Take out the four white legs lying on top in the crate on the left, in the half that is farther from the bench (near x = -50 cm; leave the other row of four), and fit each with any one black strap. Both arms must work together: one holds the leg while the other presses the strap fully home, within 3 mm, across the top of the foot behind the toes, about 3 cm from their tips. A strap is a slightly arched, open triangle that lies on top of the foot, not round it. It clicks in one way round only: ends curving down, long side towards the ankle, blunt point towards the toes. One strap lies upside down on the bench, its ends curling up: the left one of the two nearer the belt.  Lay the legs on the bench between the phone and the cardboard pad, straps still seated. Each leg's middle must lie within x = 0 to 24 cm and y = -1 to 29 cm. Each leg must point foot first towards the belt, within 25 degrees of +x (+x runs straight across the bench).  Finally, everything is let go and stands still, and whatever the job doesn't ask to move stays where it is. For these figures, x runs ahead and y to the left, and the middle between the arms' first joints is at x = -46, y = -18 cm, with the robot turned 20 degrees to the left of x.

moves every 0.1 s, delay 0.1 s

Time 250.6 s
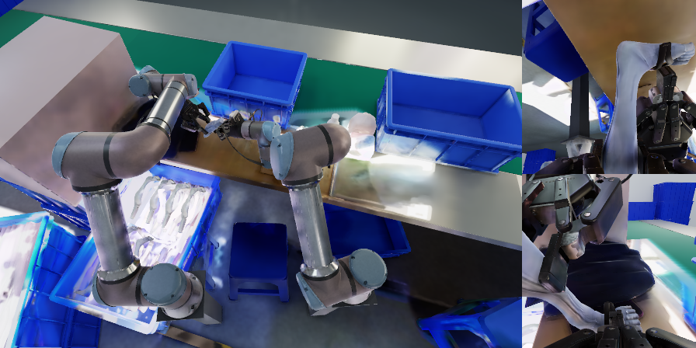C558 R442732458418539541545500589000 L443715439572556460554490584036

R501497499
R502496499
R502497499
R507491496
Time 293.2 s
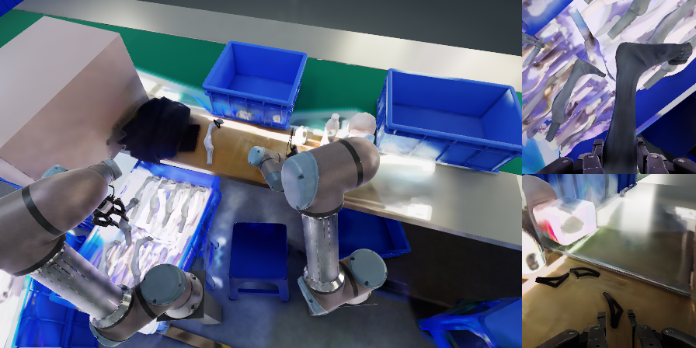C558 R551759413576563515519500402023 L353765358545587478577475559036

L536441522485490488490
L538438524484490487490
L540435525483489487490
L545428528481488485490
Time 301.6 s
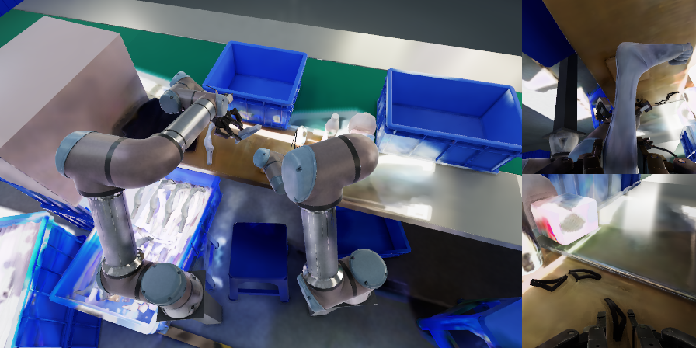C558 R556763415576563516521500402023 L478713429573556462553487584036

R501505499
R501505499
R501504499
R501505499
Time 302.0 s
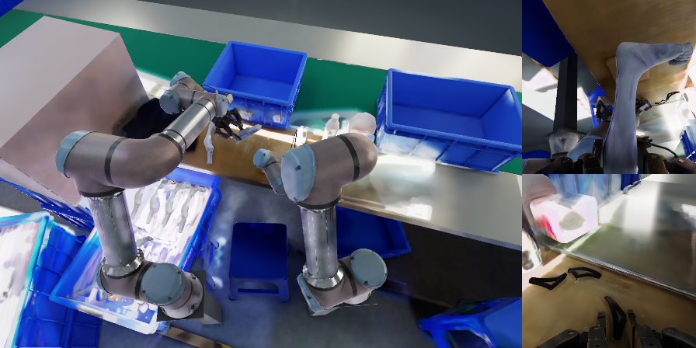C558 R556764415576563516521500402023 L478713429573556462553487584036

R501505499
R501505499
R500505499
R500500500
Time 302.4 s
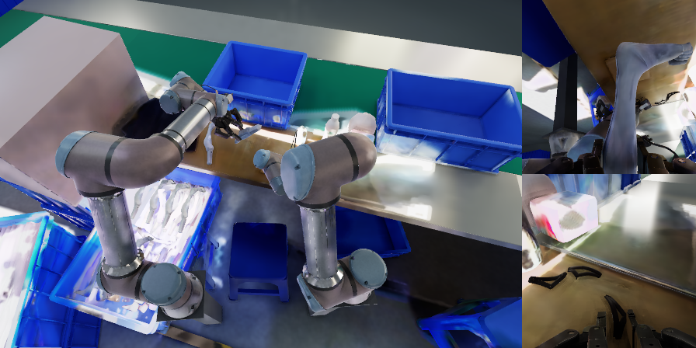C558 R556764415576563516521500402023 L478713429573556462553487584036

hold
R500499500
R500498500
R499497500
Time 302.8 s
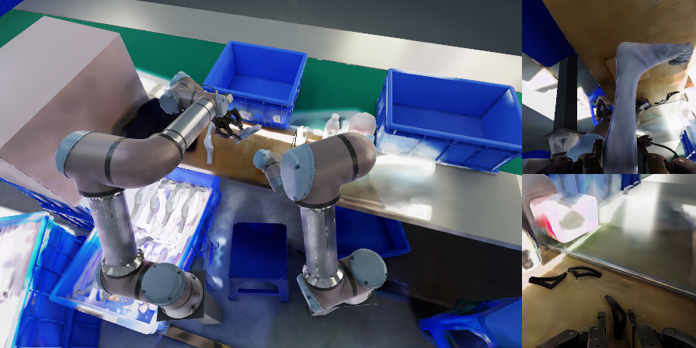C558 R557764415576562516521500402024 L478713429573556462553487584036

R499498500
R499498500501500500485
R499499501501500500485
R500499501501500500485
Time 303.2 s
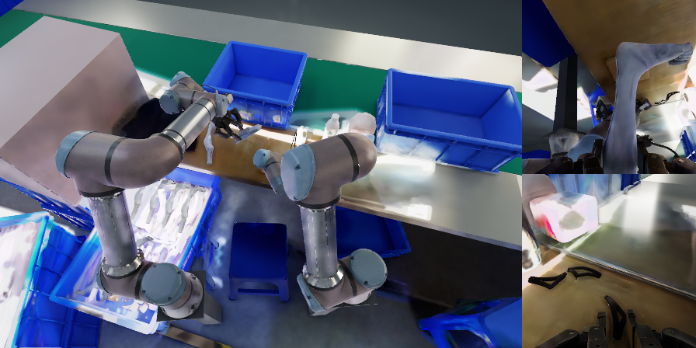C558 R556764415576563516521499402024 L478713429573556462553487584036

hold
R500500500500500500492
hold
hold
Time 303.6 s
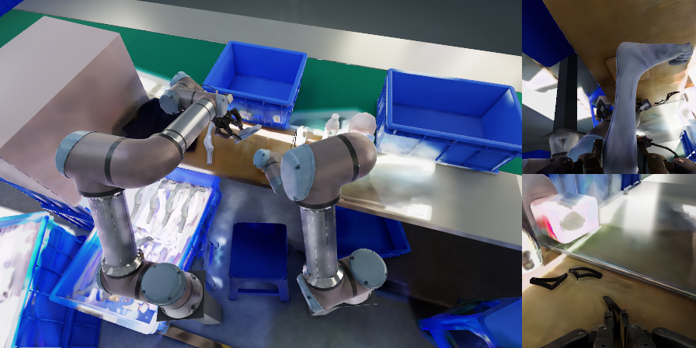C558 R556764415576562516521500402010 L478713429573556462553487584036

hold
R500496499
R500492500
R505472503500492500500
R509454507500483500500
R514437510500475500500
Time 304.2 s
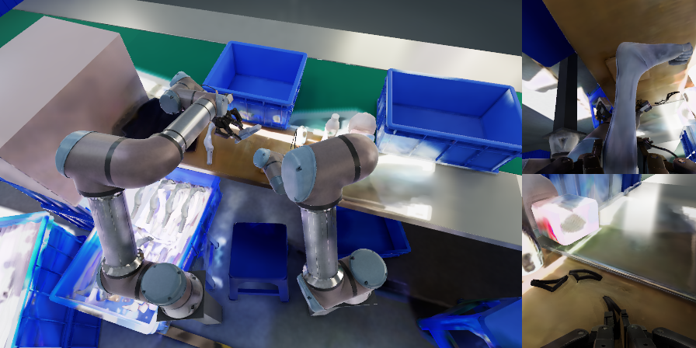C558 R557762415576563517523499403010 L478713429573556462553487584036

R517426512501470500500
R519420513501468500500
R519418513501467500500
R515437510501474499500
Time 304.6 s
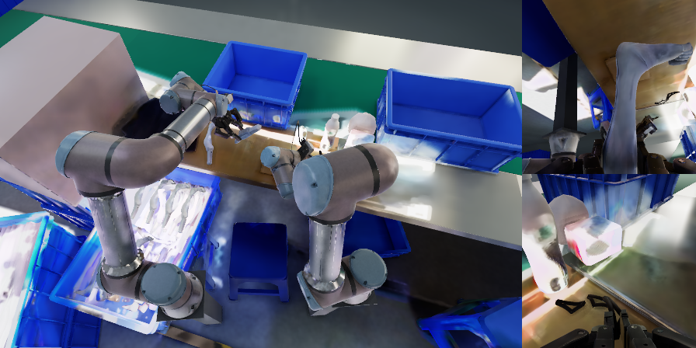C558 R560746418570563534544500410010 L478713429573556462553487584036

R510456507500482499500
R506475504500490499500
R503487502500495500500
R502494501
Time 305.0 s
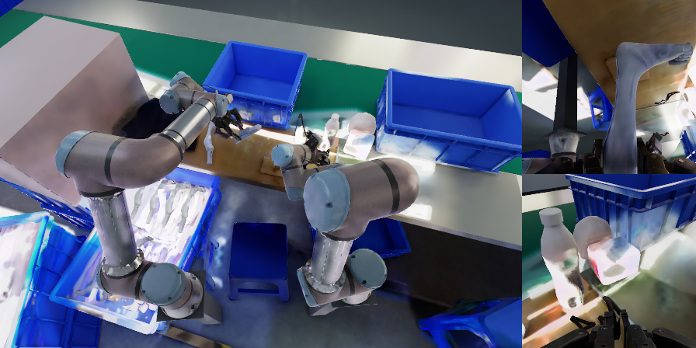C558 R563733420563563546559500419010 L478713429573556462553487584036

R501497500
hold
hold
hold
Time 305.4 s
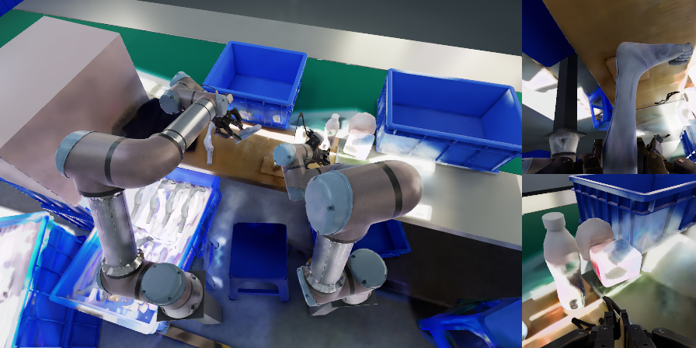C558 R563732420562563547560500420010 L478713429573556462553487584036

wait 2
R494501502501496500500
R488500504501492500500
R482500506502488500500
R480501506501486500500
R478501506502485500500
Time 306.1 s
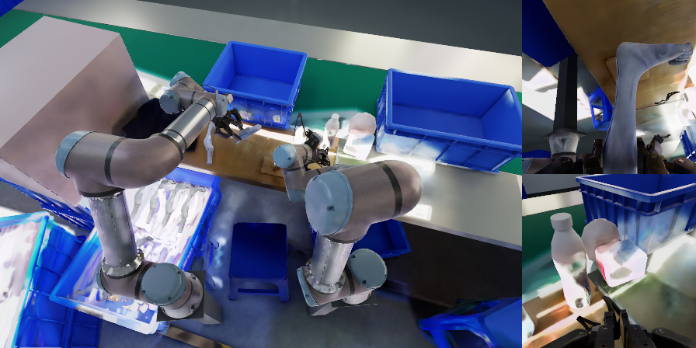C558 R561732421559562551564501423009 L478713429573556462553487584036

R477501507502484500500
R476501507502483500500
R477501506502484499500
R477500506502484499500
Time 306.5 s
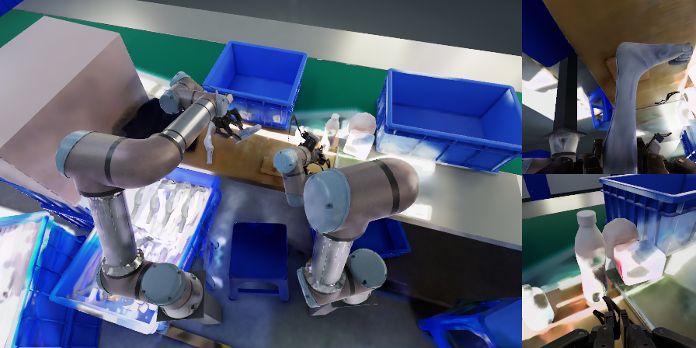C558 R556731423552562559574503432009 L478713429573556462553487584036

R476500506502483499500
R476500507502483500500
R477500507502484500500
R477500507502484500500
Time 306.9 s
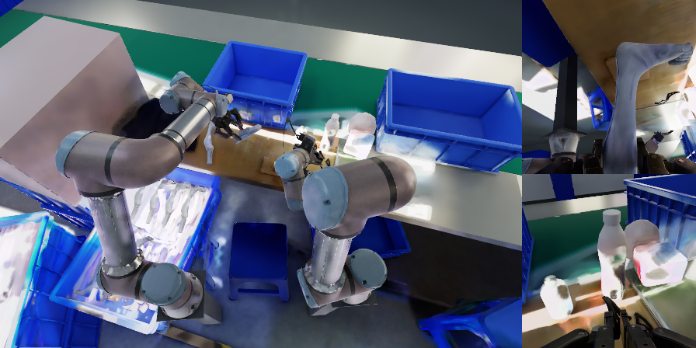C558 R551731424544560567582504443009 L478713429573556462553487584036

R477500507502484500500
R476500507502483500500
R477501506502484500500
R477501506502484500500
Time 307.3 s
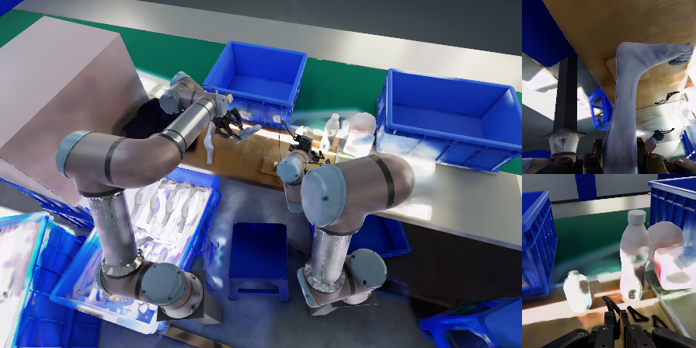C558 R545731426534559573589505455009 L478713429573556462553487584036

R477501506502484500500
R476500507502483500500
R477500506502484500500
R477500506502484500500
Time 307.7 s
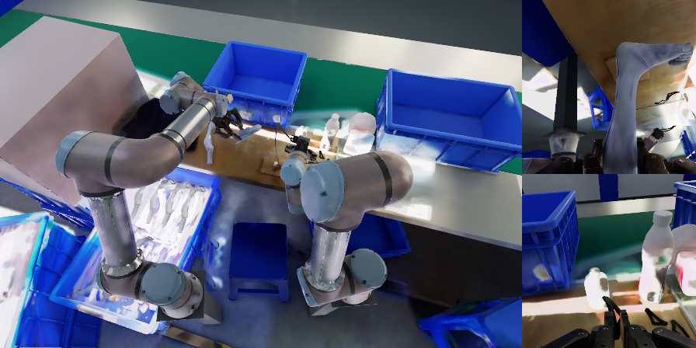C558 R539731428524558578594506467009 L478713429573556462553487584036

R477500506502484500500
R476500506502483500500
R478501506502484500500
R477501506502484500500
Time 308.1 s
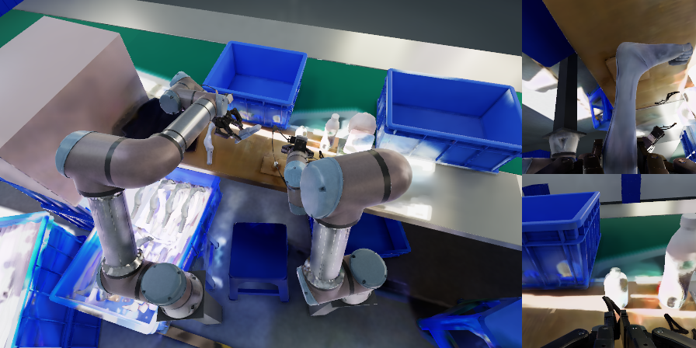C558 R534730430513556582598507480009 L478713429573556462553487584036

R477501506502484500500
R476500507502483500500
R477500506502484499500
R477500506502484499500
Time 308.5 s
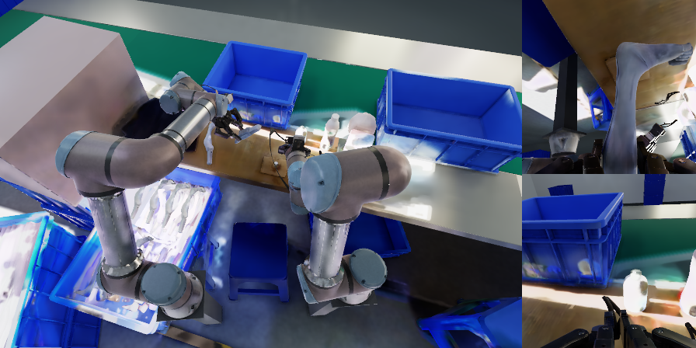C558 R528730431502555584600507493009 L478713429573556462553487584036

R477500506502484500500
R476500507502483500500
R477500507502484500500
R477500507502484500500
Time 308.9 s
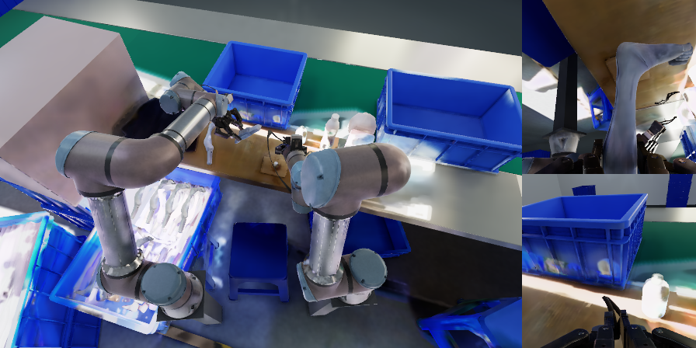C558 R524730433492554584600507505009 L478713429573556462553487584036

R477500507502484500500
R476500507503483500500
R477499506502484500500
R477499506503484500500
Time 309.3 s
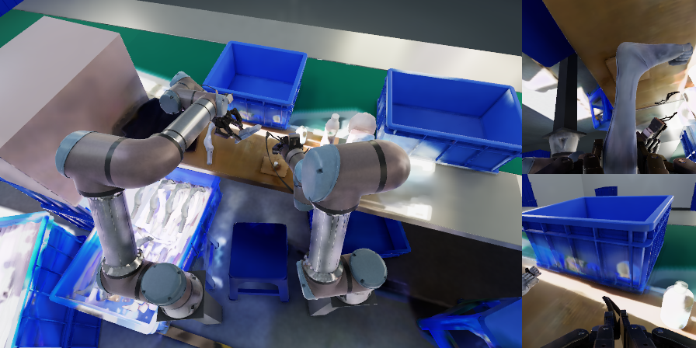C558 R518730434480552583598507519009 L478713429573556462553487584036

R477499506502484500500
R476499506503483500500
R477500506502484500500
R477500506502484500500
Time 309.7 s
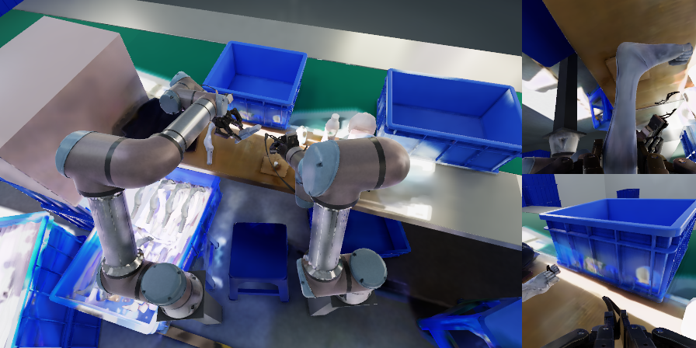C558 R512729436468550580594507534009 L478713429573556462553487584036

R477500506502484500500
R476500507502483500500
R478500506502484500500
R477500506502484500500
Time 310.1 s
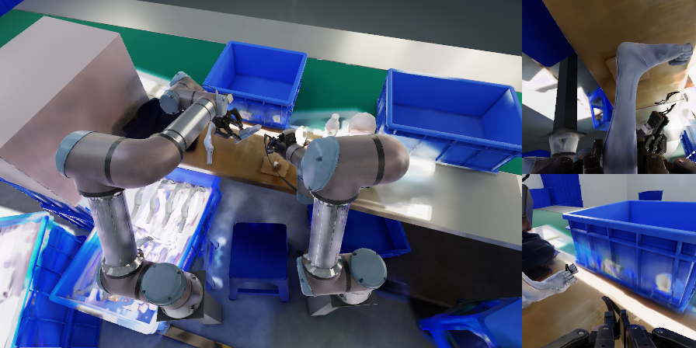C558 R506729438457549576589506546009 L478713429573556462553487584036

R477500506502484500500
R477500506502484500500
R478500506502484500500
R479501506502485500500
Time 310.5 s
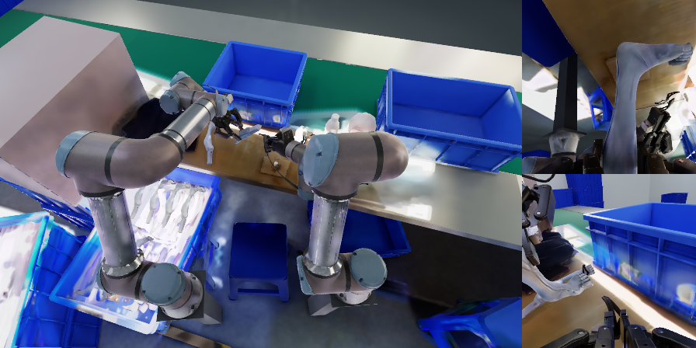C558 R501729439447547571582505557009 L478713429573556462553487584036

R481501505502486500500
R482501505502488500500
R484501504502489500500
R485501504502490500500
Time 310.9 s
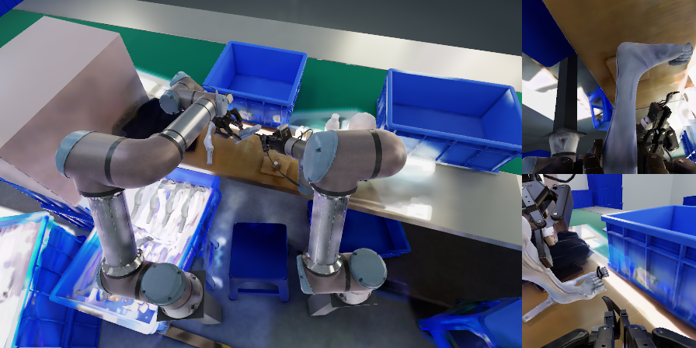C558 R496729440439546565574504567009 L478713429573556462553487584036

R487501504502491500500
R489501503501492500500
R490501503501493500500
R491501503501493500500
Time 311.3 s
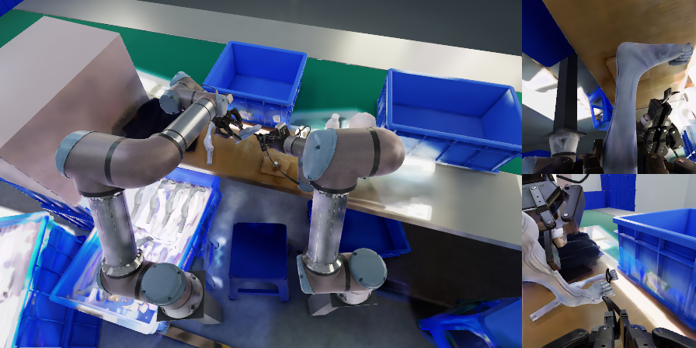C558 R493729441435545561569503572009 L478713429573556462553487584036

R492501503501494500500
R492501503501494500500
R493501502500495500500
R493501502500495500500
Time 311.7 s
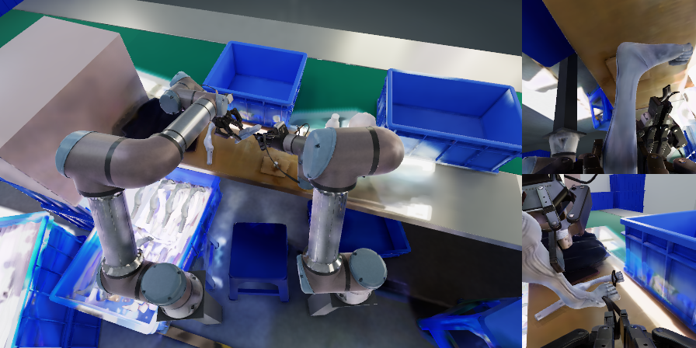C558 R491728442431545557565503576009 L478713429573556462553487584036

R494501502500496500500
R495501502500496500500
R495501502501496500500
R495501502501496500500
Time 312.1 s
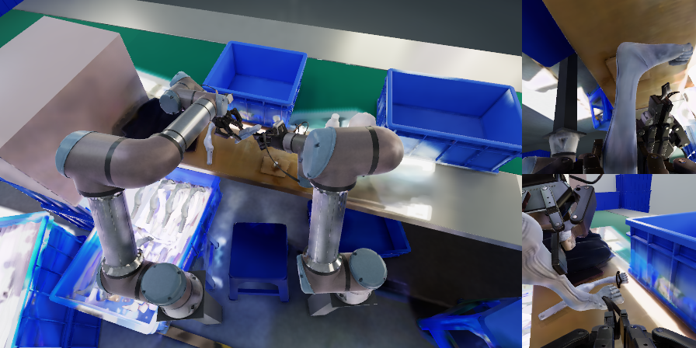C558 R489728442430545555563503578009 L478713429573556462553487584036

R496501502501497500500
R496501502500497500500
R496501502500497500500
R496501502500497500500
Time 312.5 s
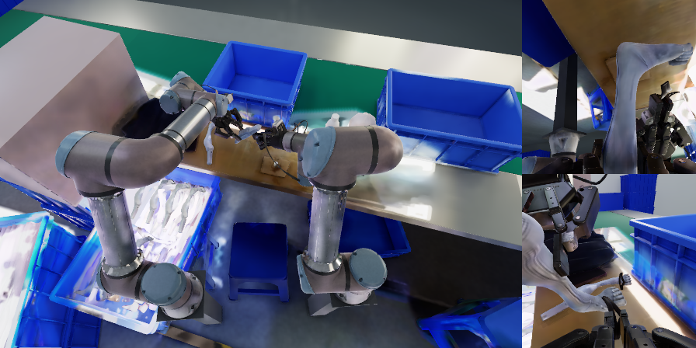C558 R488728443428544553560502580009 L478713429573556462553487584036

R496502501500497500500
R496502501501497500500
R496502501501497500500
R496501501
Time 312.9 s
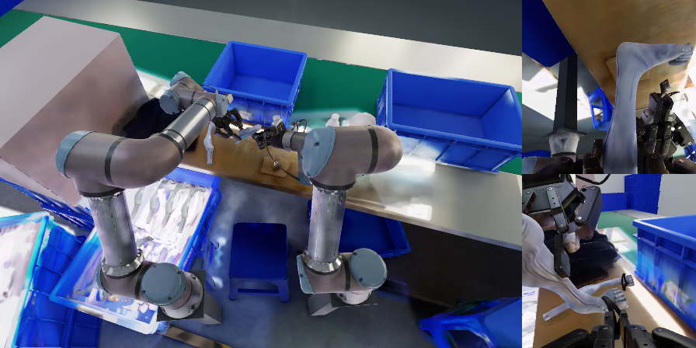C558 R487728443427544552558502581009 L478713429573556462553487584036

R497501501
R498501501
R499502501
R499502501
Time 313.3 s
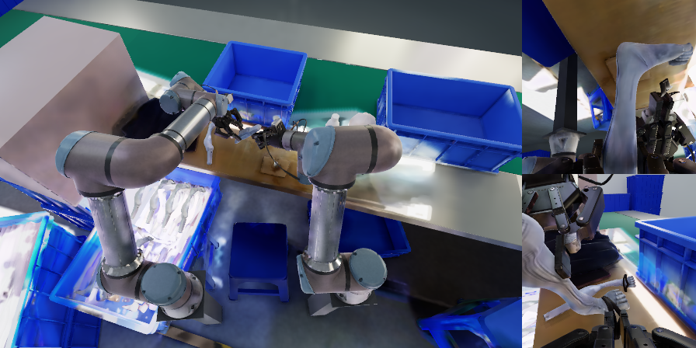C558 R487728443426544551557502582009 L478713429573556462553487584036

hold
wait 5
R494499501499500499500
R489498503498501499500
R483497504498502498500
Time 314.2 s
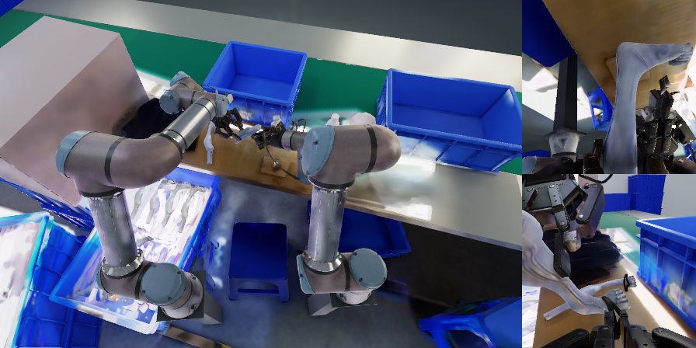C558 R486729443426544550557502582009 L478713429573556462553487584036

R480496506498503497500
R479496506498503497500
R481497506499503498500
R483497505
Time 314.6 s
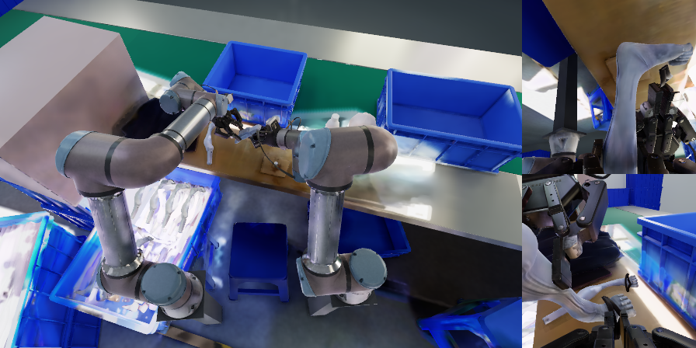C558 R482729444427546551558502581009 L478713429573556462553487584036

R487500504
R491503503
R494505502
R497506502
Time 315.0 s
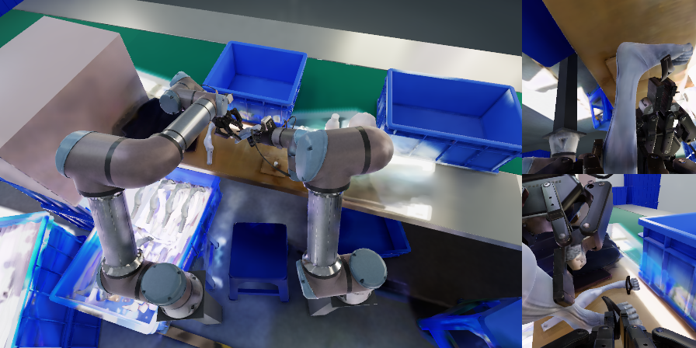C558 R478729446429547552559502580009 L478713429573556462553487584036

R498504501
R499503501
hold
hold
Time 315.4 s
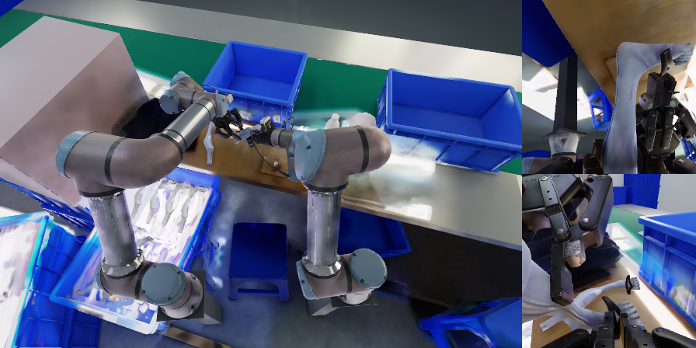C558 R478730446429547552560502580009 L478713429573556462553487584036

R500501500500500500508
R500500500500500500509
R500500500500500500509
R500500500500500500509
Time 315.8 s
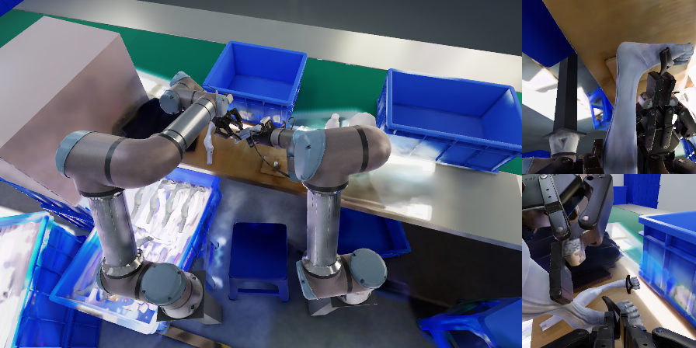C558 R478730446429547552560502580011 L478713429573556462553487584036

R500500500500500500505
hold
hold
hold
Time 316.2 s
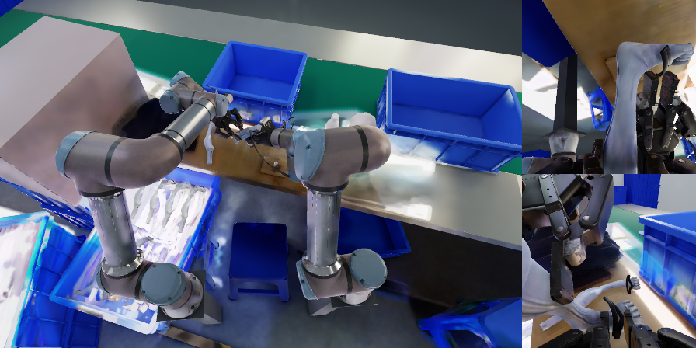C558 R478730446429547552560502580018 L478713429573556462553487584036

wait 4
R503498499
R506497498
R508495497
R509494496
R509493496
R507494497
R504493499501494500500
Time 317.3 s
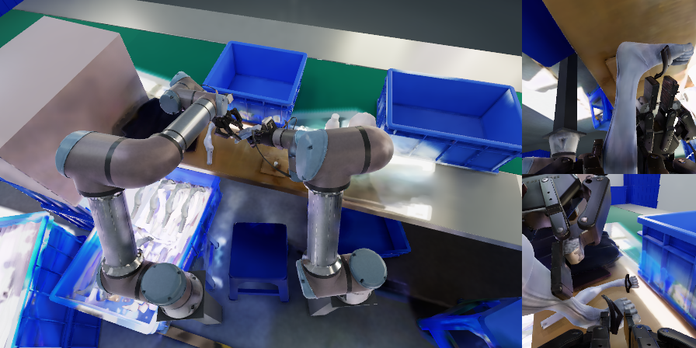C558 R479729445429547552560502580017 L478713429573556462553487584036

R502493501502488500500
R500492502503482501500
R499490504504479501500
R498491504504483501482
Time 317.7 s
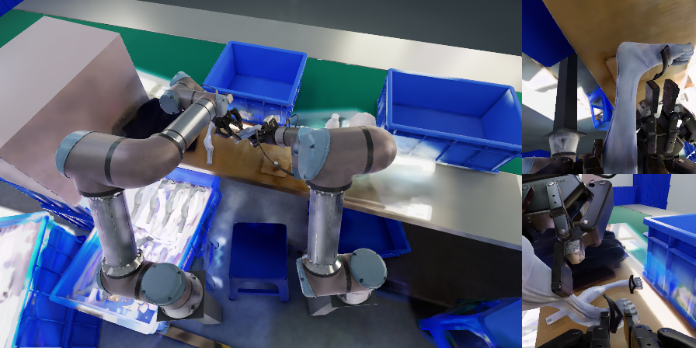C558 R480728445425547546553502585017 L478713429573556462553487584036

R498493503503488501482
R497495503502493501482
R497497502501496500490
R497499502500498500490
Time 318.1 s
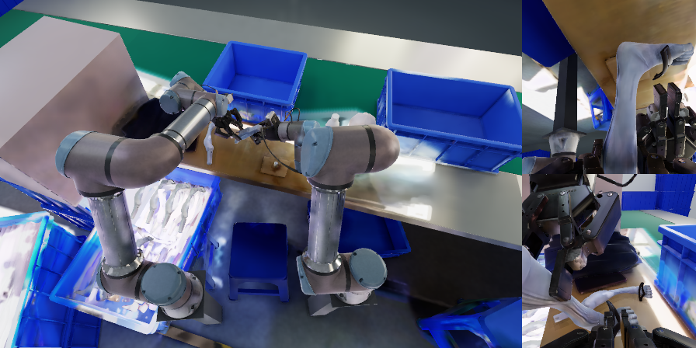C558 R480726446419545538543500590005 L478713429573556462553487584036

R497500502
R496500501
R496500501
R496500501
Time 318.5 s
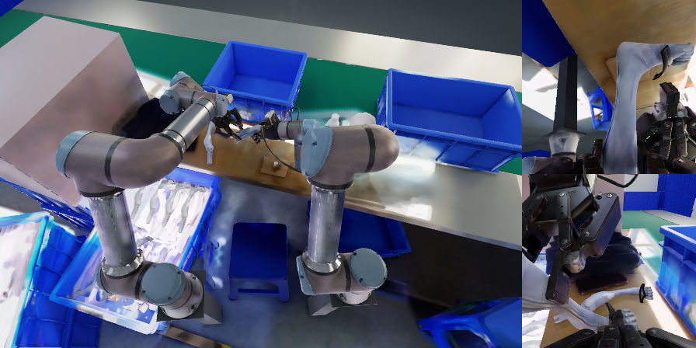C558 R479726447419545537542499591000 L478713429573556462553487584036

R496500501
R496500502
R497500501
R498500501
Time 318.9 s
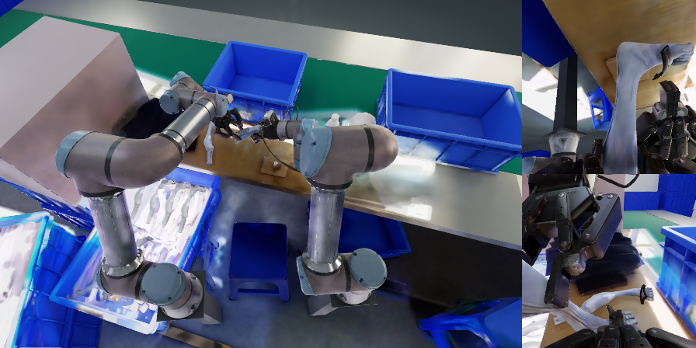C558 R478726447419545537541500591000 L478713429573556462553487584036

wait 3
R499500501501500500500
R499501502
R499501502502500500500
R499502502
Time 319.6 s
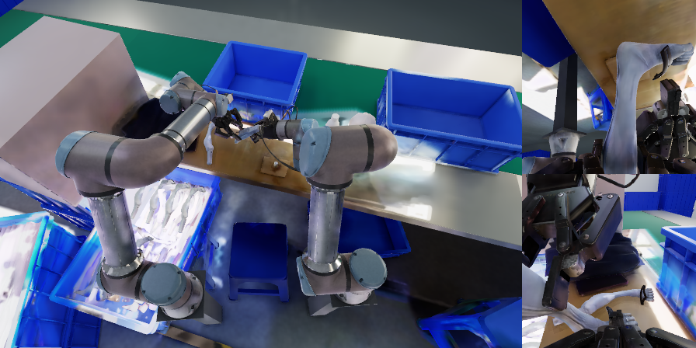C558 R478726447419545537541499591000 L478713429573556462553487584036

R499502501
R499503501
R499503501
R499504500
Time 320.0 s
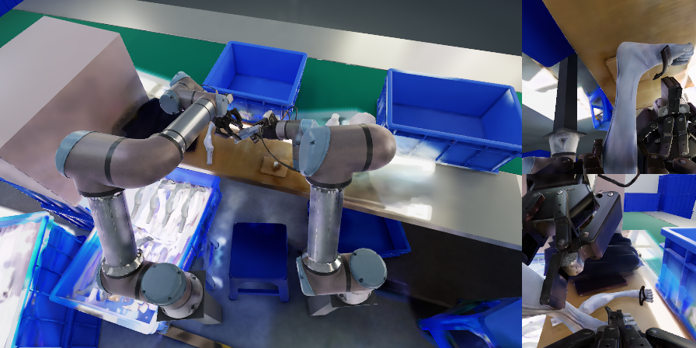C558 R477727448419545538541498591000 L478713429573556462553487584036

R499504500
R499503500
R499503500
R499503500
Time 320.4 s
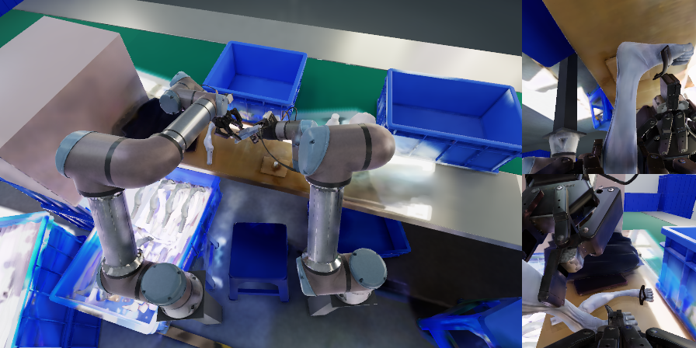C558 R477727448419545538541498591000 L478713429573556462553487584036

R500503500
R500504501
R500504501
R500504501
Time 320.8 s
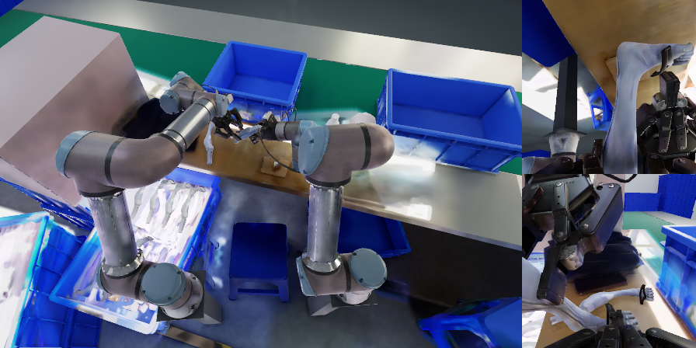C558 R477728448419545538541498591000 L478713429573556462553487584036

R500503500
R499503500
R499503500
R499504500
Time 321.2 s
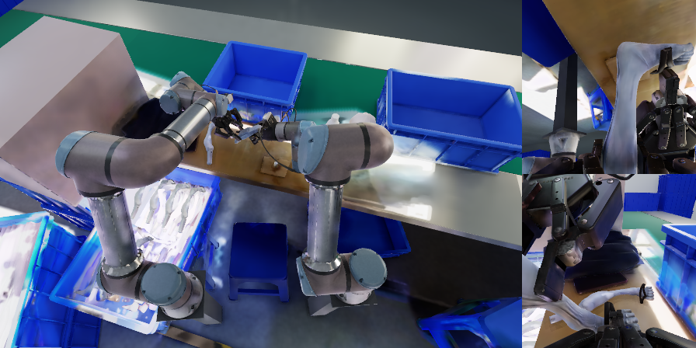C558 R477729448419545538541498591000 L478713429573556462553487584036

R499504500
R500504500
R500504500
R500503500
